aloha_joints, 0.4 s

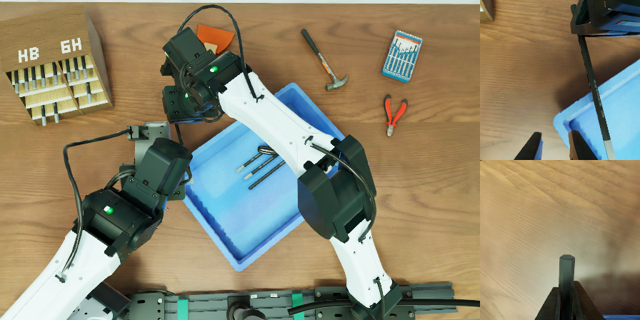R joints 40 130 116 -53 -18 29, 385 125 121, 6 48 -88, 25 -86 -45, 7. L joints -36 61 48 -43 -22 -29, 260 145 180, 62 3 -78, 2 -100 -2, 18. Camera 30 30 885, 32 -4 -95, -3 -100 3
[-0.634, 1.058, 0.835, -0.756, -0.375, -0.505, 0.18, 0.707, 2.277, 2.033, -0.922, -0.309, 0.512, 0.07]

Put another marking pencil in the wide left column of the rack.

[-0.669, 1.068, 0.768, -0.687, -0.405, -0.539, 0.17, 0.694, 2.347, 2.172, -0.944, -0.283, 0.693, 0.00]
